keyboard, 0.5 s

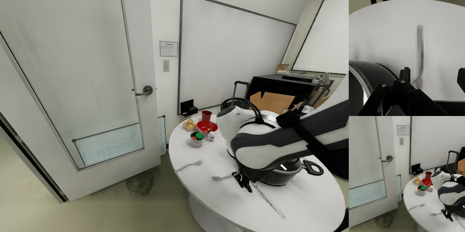R 341 458 279, 50 84 -22, -86 43 -29, 69. Camera 537, 1 47 88, 100 -1 0

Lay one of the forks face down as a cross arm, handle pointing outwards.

> d4 r1 w2
